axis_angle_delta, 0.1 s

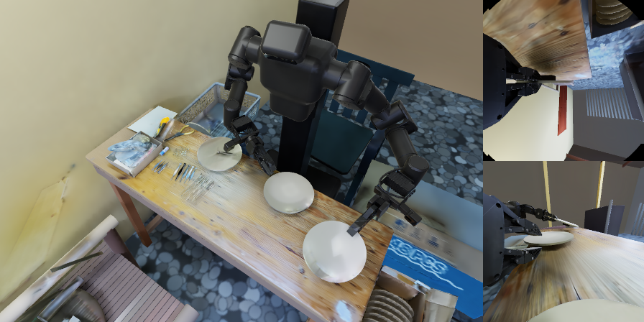R 207 52 351, 36 87 -33, -12 -31 -94, 33. L 329 438 411, 90 -28 -33, 31 -10 95, 7. Camera 950 409 1343, -54 -37 -75, -56 83 0

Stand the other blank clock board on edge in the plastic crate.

right position: -0.1 0.0 -0.5; rotation: -0.90 0.43 0.00 0.3; gripper: 3.2
left position: 0.0 0.0 0.0; gripper: 0.0
